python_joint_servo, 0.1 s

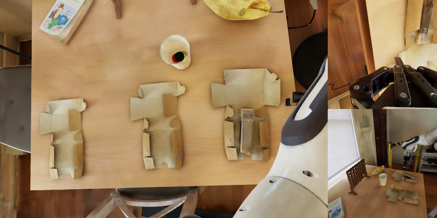R joints -32 61 -16 -63 40 98 -55, 575 -358 42, 3 55 -84, 1 84 55, 1. Camera 459 -200 848, 12 24 -96, 2 -97 -24
arm.servo_j([-0.554, 1.073, -0.276, -1.106, 0.693, 1.706, -0.955])
arm.gripper.move(0.001)

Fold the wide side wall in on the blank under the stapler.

arm.servo_j([-0.572, 1.195, -0.270, -0.909, 0.682, 1.656, -0.878])
